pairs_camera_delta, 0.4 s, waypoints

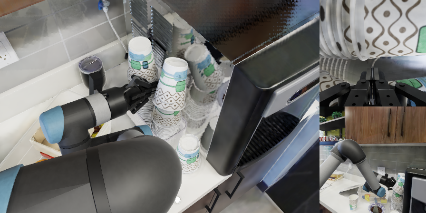R -12 -52 819, 81 -34 48, 14 -68 -72, 1. Camera 895, 0 -56 -83

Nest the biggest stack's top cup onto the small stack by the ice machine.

position x=-8 y=+8 z=-11 rotation rx=+0.2 ry=-0.1 rz=+0.0 grip=-1
